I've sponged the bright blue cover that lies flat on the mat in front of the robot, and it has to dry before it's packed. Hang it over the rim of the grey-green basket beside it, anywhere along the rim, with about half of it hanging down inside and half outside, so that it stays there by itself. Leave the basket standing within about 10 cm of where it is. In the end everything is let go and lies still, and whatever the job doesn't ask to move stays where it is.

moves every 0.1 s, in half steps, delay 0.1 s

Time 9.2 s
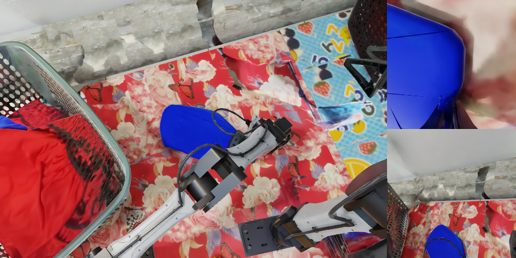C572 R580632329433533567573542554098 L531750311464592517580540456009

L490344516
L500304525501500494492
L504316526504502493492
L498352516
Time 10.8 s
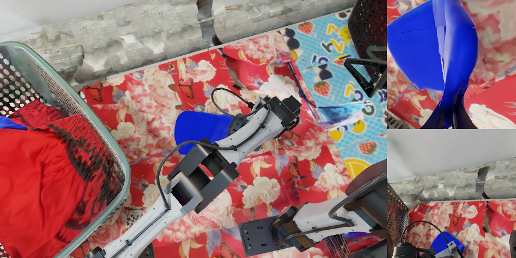C572 R580632329433533567573542554098 L528720313464592517580539455009

L504508499
L504508499
L502506500
L502508500
L502508499
L502508499
L502508499
L502508499
L502508499
L502508499
L500508498
L500508498
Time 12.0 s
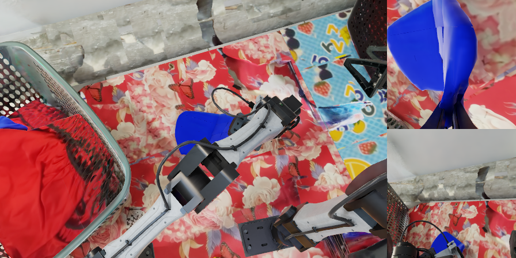C572 R580632329433533567573542554098 L529719314465592518581539456009

L499508498
L500508498
L508520485496506499492
L515532473495512497492
L526554453492524492492
L539568434490536489492
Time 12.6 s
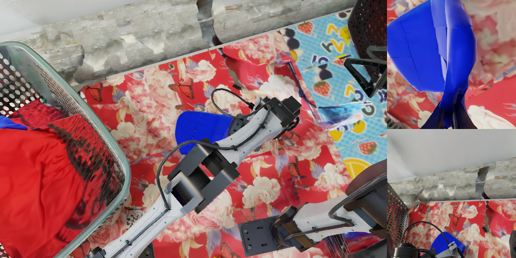C572 R580632329433533567573542554098 L528723312465592517580539454009

L558566432492542482492
L577550447497542472492
L576540470503528474492
L564538483505516479492
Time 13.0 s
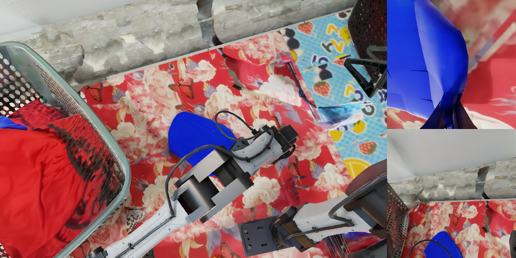C572 R580632329433533567573542554098 L532738299468594514570533437009

L553542493506508483492
L538556487503506488492
L526558486501504494492
L521544489
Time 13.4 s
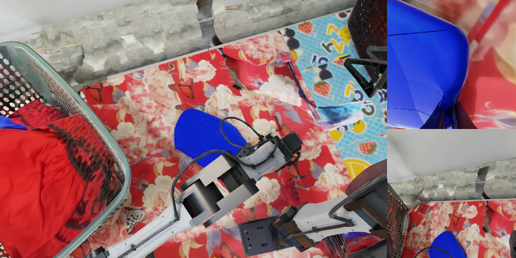C572 R580632329433533567573542554098 L537745297475595517569530434009

L521520497501500494492
L520506501504500493492
L518502501504500493492
L513504497501500494492
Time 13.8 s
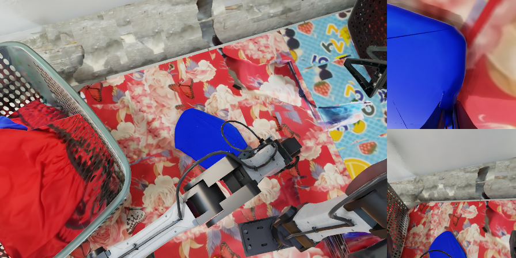C572 R580632329433533567573542554098 L538748297475595517569530434009

L513504497
L511504497
L511504497
L507502496
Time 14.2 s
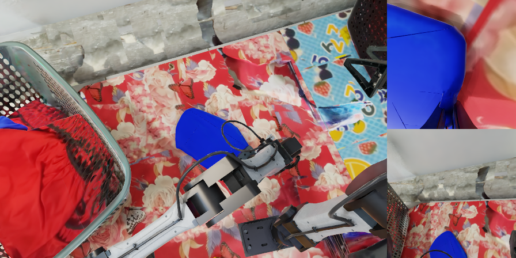C572 R580632329433533567573542554098 L539748297476596518569529434009

L503502497
hold
L496502499
L494502499
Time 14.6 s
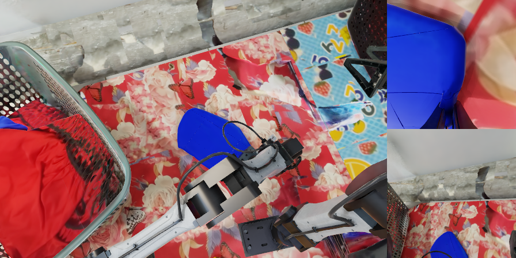C572 R580632329433533567573542554098 L541749297478596518569528434009

L494502499
L494502499
L494502499
L494502499
L494500499
L496500499
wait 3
L498498500500500500540
L498498500500500500540
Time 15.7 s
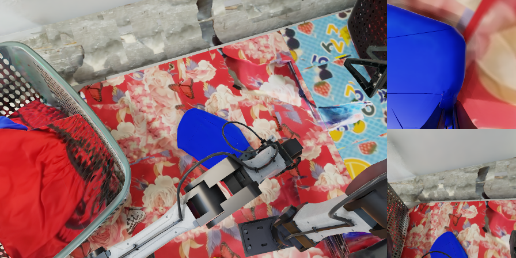C572 R580632329433533567573542554098 L540749296478596518569528434014

L498498500500500500527
hold
L503496503
L501496502
